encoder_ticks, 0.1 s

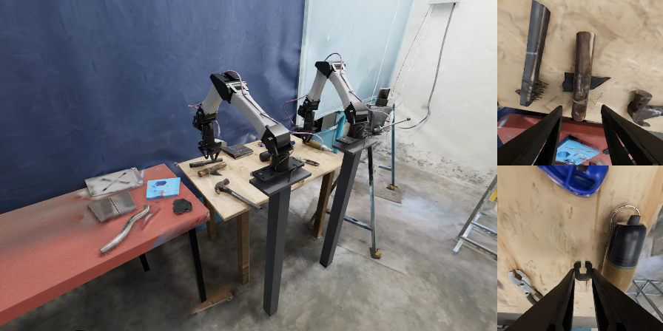R joints -18 142 73 -21 0 -22, 356 -354 55, 0 0 -100, 7 -100 0, 22. L joints 4 152 105 -43 0 82, 466 273 86, 1 1 -100, -98 -22 -1, 52. Camera -487 746 646, 69 -52 -50, -60 -80 0
1846,3665,2882,1810,2046,1802,22,2092,3778,3247,1561,2046,2975,52

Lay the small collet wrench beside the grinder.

1841,3704,2887,1829,2049,1804,0,2086,3788,3254,1551,2048,2993,52
